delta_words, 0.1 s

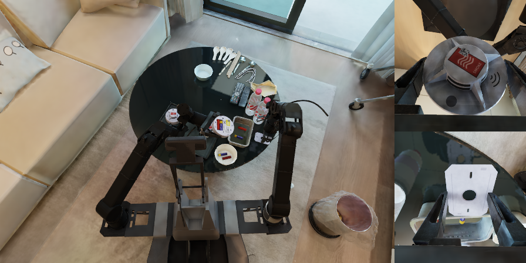R 346 1055 520, -8 100 -6, -28 -8 -96, 51. L 110 860 472, 88 -16 -45, 47 10 88, 96. Camera 1129, 0 88 47, 100 0 0

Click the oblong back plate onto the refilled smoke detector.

R left 24 up 68 near 10 ccw 2 tipleft 3 close 41 L up 2 tipaway 0 close 41
